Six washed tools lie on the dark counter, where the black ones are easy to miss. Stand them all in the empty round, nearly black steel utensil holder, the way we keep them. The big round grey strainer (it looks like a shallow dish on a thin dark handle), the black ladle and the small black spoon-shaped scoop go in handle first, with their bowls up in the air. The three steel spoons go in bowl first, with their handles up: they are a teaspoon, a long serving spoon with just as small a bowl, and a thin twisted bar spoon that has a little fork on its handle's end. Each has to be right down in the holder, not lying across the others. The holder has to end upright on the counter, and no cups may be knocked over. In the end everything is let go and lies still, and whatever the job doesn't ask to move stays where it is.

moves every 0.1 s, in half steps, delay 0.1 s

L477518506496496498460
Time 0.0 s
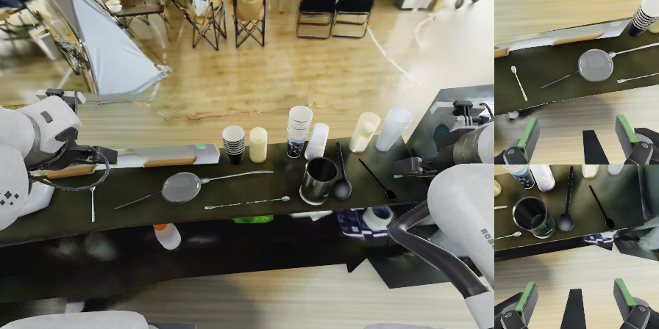C552 R596619332502589545600500494091e574573184 L414614341500586550600503495091e427573190

L453536512490492497460
L434550516486490495460
L430566516482486494460
L432576516478482494468
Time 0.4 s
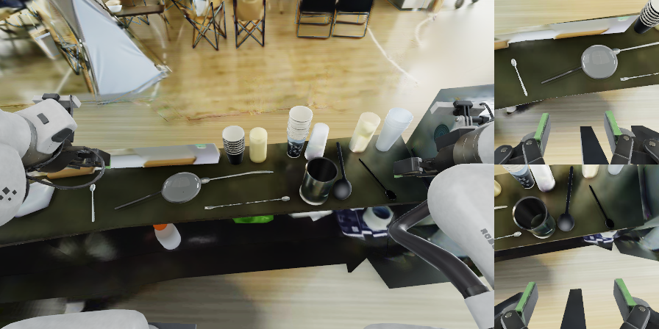C552 R596619332502589545600500494091e574573184 L407620341501589545600499501058e428570194

L441576515476480496478
L442578517478482498489
L442576521482482498500
L440576525484482499500
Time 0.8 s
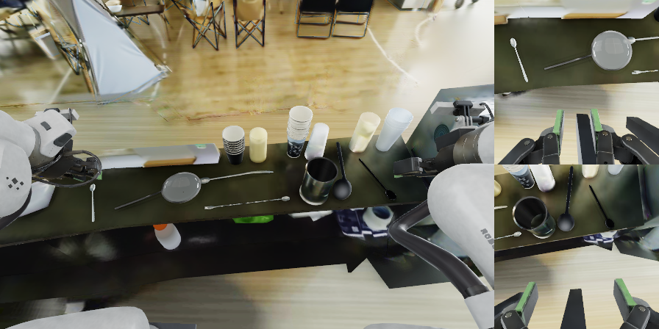C552 R596619332502589545600500494091e574573184 L400633342500594535600497509036e429562202

L452558522488486499500
L450558524490486499500
L445558527490488501500
L439566529490486501500
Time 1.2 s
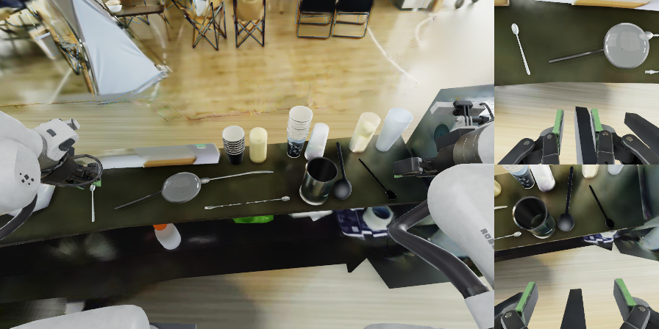C552 R596619332502589545600500494091e574573184 L393643343500596529599496515037e428556213

L448554526492488501500
L445556527492490501500
L443560529492490501500
L437566531492490501500
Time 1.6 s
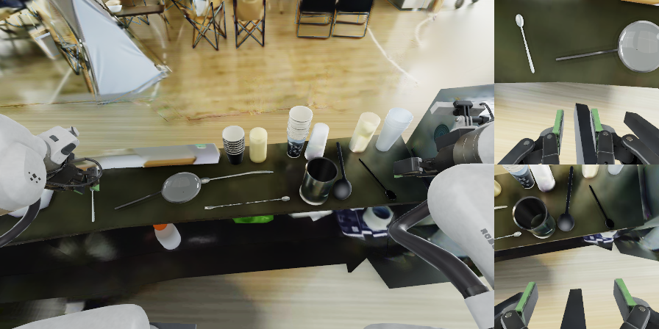C552 R596619332502589545600500494091e574573184 L387652346499597524598496520037e425551223

L446554525494492501500
L443558527494494503500
L441560529494494503500
L435566531492494503500
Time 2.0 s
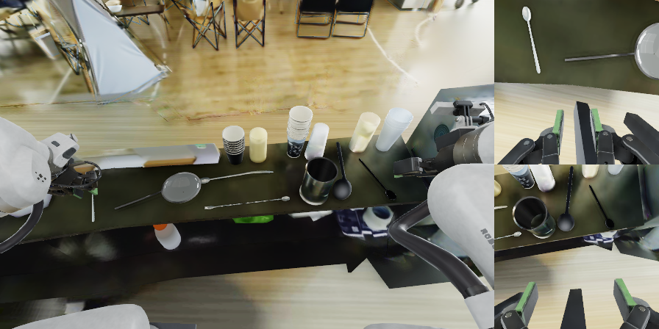C552 R596619332502589545600500494091e574573184 L381661348498598521597496525037e422548234

L445556527494496501500
L443560531494496501500
L445562533494496499500
L443568537494496499500
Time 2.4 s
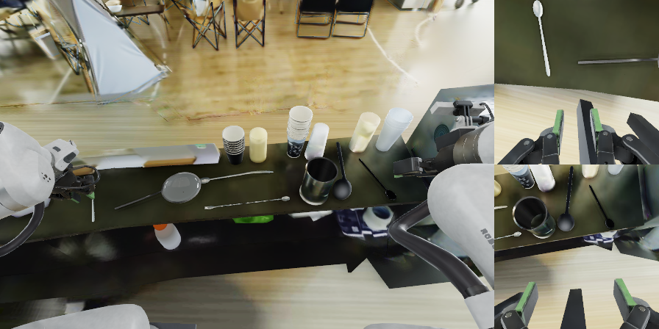C552 R596619332502589545600500494091e574573184 L372671350497599516596499529037e419547248

L453556534
L453562536496496500500
L451566536494496499500
L449570536494494499500
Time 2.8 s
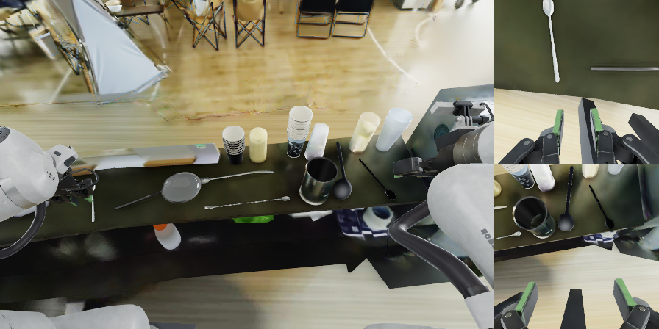C552 R596619332502589545600500494091e574573184 L365681352497599513595499532037e415548262

L453560532496496502500
L459556531
L466548527500500502500
L470542522
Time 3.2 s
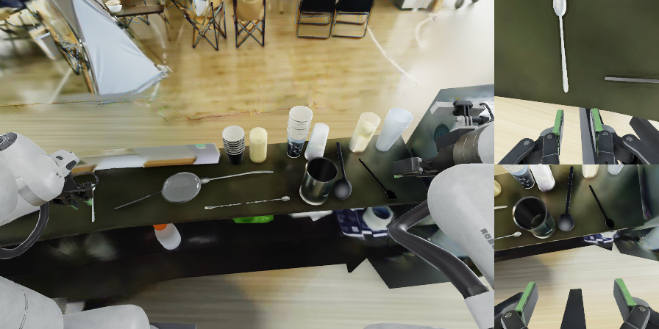C552 R596619332502589545600500494091e574573184 L359690354496599510594500534037e413550274

L474536520500500500500
L477528516
L481522516
L483516515
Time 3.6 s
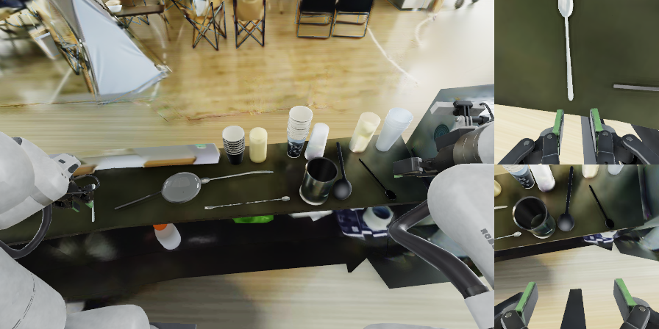C552 R596619332502589545600500494091e574573184 L357695355496600508594501535037e412553281

L485514515
L487514515
L489514515
L491510513
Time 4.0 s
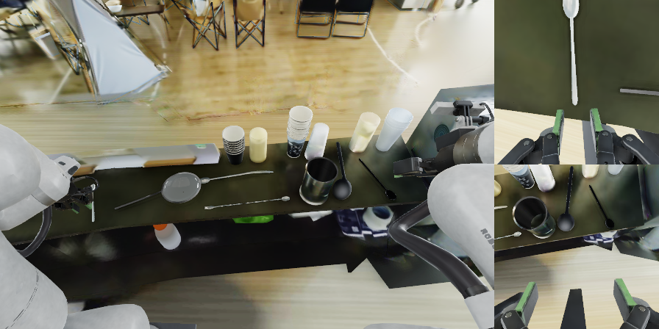C552 R596619332502589545600500494091e574573184 L355698355496600508594501535037e411554284

L493506513
L495500514
L497496514
L499494512
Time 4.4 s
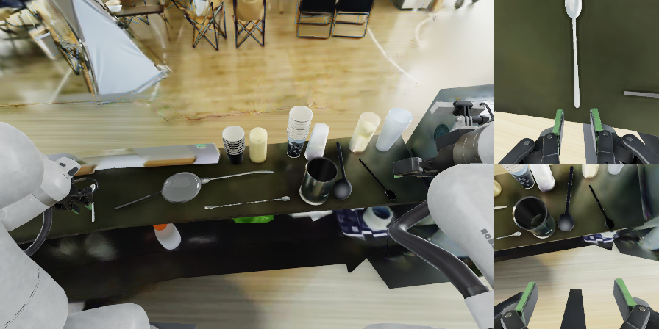C552 R596619332502589545600500494091e574573184 L354699356496600508594501535037e410555285

L499494512
L501496512
L501496512
L499496512
L499496510
L499496510
L499496510
L499496510
L499496510
L499496510
L499496506
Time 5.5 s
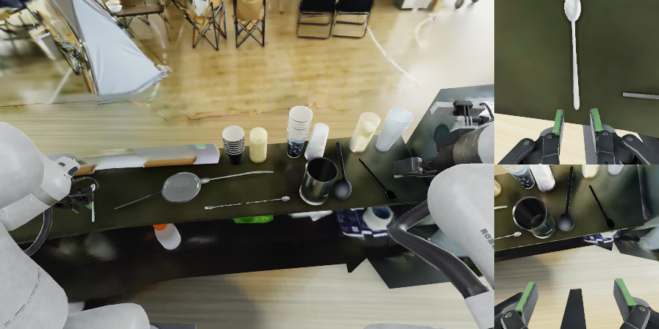C552 R596619332502589545600500494091e574573184 L354699357496600509594500535037e410555285

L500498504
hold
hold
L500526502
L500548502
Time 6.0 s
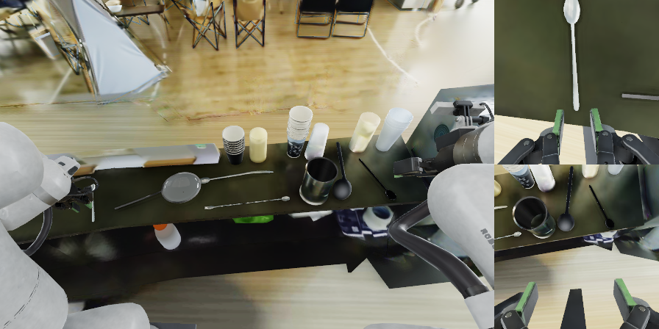C552 R596619332502589545600500494091e574573184 L354699357496599510594500535037e410556286

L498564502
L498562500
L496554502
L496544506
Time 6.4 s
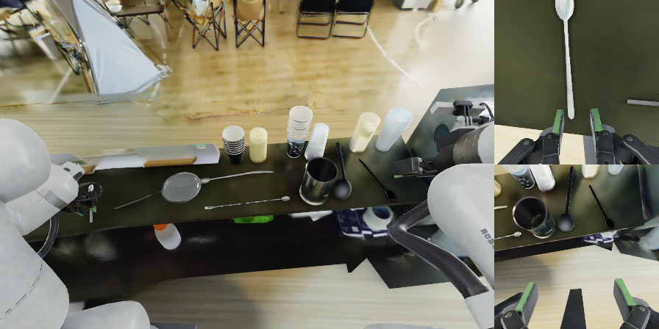C552 R596619332502589545600500494091e574573184 L354708356497599509594500535037e408559291

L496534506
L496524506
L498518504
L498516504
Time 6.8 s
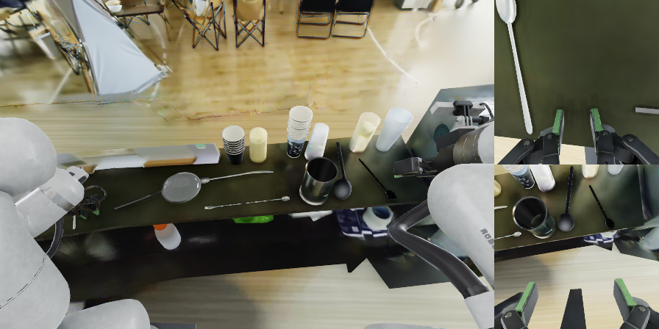C552 R596619332502589545600500494091e574573184 L354712357496600509594500535037e407561294

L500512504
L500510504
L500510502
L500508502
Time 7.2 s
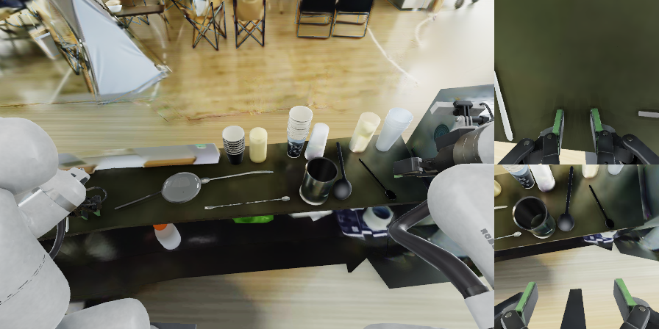C552 R596619332502589545600500494091e574573184 L354714357496599509594500535037e406562296

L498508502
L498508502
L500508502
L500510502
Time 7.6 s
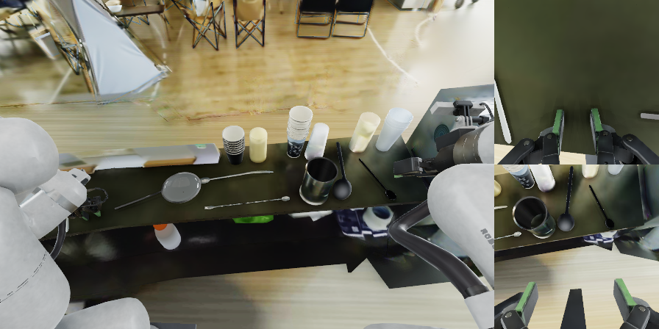C552 R596619332502589545600500494091e574573184 L354715357496599509594500535037e405563296

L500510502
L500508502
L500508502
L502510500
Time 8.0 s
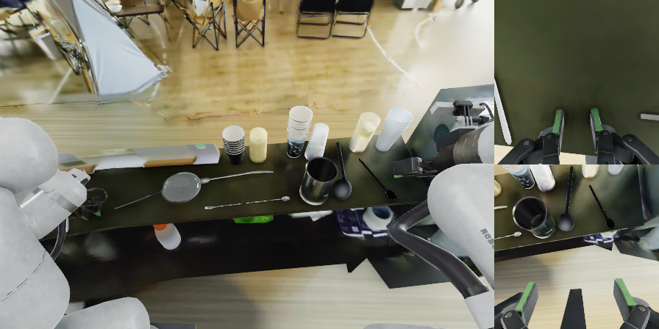C552 R596619332502589545600500494091e574573184 L354715357496599510594500535037e405563296

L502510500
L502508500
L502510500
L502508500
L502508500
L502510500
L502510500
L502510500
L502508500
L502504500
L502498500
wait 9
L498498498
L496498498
